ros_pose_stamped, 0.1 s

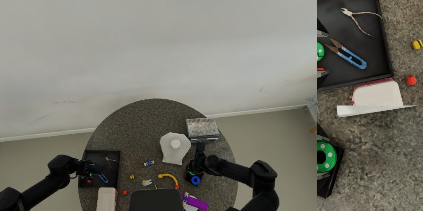R 339 -234 29, 0 1 -100, -30 -95 0, 49. L 341 344 91, 2 -20 -98, -97 23 -6, 54. Camera 48 -6 1388, 48 -3 -88, -4 -100 1
right_pose: {position: {x: 0.3389, y: -0.2341, z: 0.0291}, orientation: {x: -0.988, y: 0.152, z: 0.001, w: 0.003}}
right_gripper: {position: 0.0493}
left_pose: {position: {x: 0.3413, y: 0.3444, z: 0.0906}, orientation: {x: 0.615, y: -0.782, z: 0.086, w: 0.057}}
left_gripper: {position: 0.0537}

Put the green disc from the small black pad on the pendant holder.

right_pose: {position: {x: 0.3373, y: -0.2324, z: 0.0413}, orientation: {x: -0.988, y: 0.153, z: 0.003, w: 0.003}}
right_gripper: {position: 0.0077}
left_pose: {position: {x: 0.3383, y: 0.3332, z: 0.0916}, orientation: {x: 0.626, y: -0.769, z: 0.105, w: 0.072}}
left_gripper: {position: 0.0461}
